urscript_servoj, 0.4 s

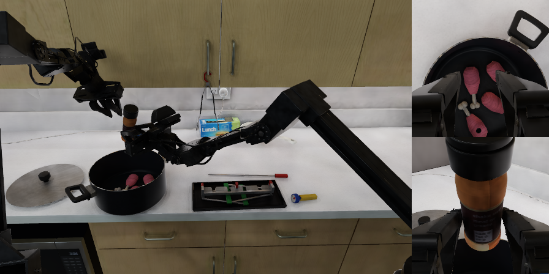R joints 47 58 -24 -10 -37 8, 511 253 242, 63 77 4, 77 -63 0, 37. L joints 10 28 -15 -27 52 34, 579 309 272, 47 -28 -84, -26 -95 17, 33. Camera -189 44 591, 88 -3 -47, -3 -100 0
servoj([0.8209, 1.0038, -0.4161, -0.1770, -0.6396, 0.1353]) # right
rq_move(113) # right
servoj([0.1727, 0.4920, -0.2663, -0.4737, 0.9034, 0.5880]) # left
rq_move(131) # left

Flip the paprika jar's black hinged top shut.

servoj([0.7285, 0.9085, -0.2123, -0.3586, -0.6972, 0.2647]) # right
rq_move(255) # right
servoj([0.0771, 0.4669, -0.2719, -0.4743, 0.9040, 0.5292]) # left
rq_move(165) # left
